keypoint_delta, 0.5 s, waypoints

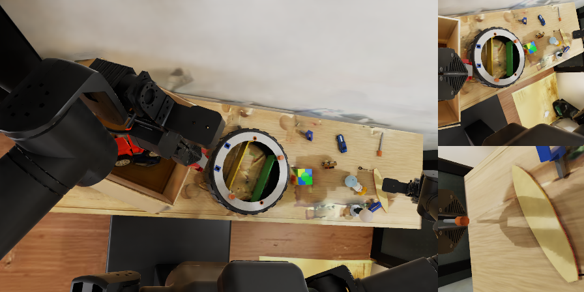R 1056 935 -102, 65 74 -17, 26 -1 97, 14. L 120 600 28, 52 82 -24, -42 0 -91, 0. Camera 1019, 28 96 7, 96 -28 0

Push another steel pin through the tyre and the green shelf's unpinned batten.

R490481498497506515490506487 L500500500
